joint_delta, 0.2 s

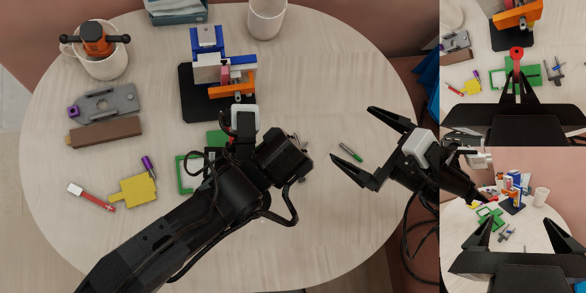R joints -2 104 -21 -68 48 -13, 361 -210 174, 66 73 -20, 74 -67 -1, 96. L joints -53 134 -112 44 33 -40, 370 -9 117, 61 6 -79, -5 -99 -11, 10. Camera 159 26 910, 26 -1 -97, -6 -100 0

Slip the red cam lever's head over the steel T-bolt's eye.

R500500500500500500501 L487513498452528441490
